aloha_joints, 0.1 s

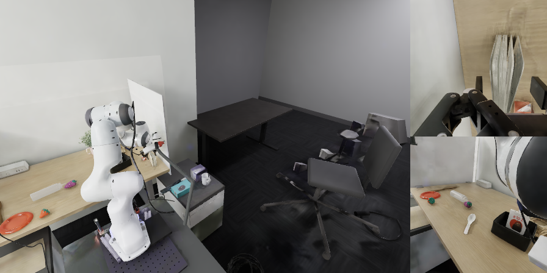R joints -22 24 -15 -126 9 162 -41, 486 -379 80, 16 -17 -97, 8 98 -16, 61. Camera -762 91 958, 68 -56 -48, -64 -77 0
[-0.382, 0.410, -0.257, -2.195, 0.158, 2.827, -0.712, 0.70]

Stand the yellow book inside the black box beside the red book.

[-0.392, 0.415, -0.243, -2.183, 0.169, 2.822, -0.707, 0.70]
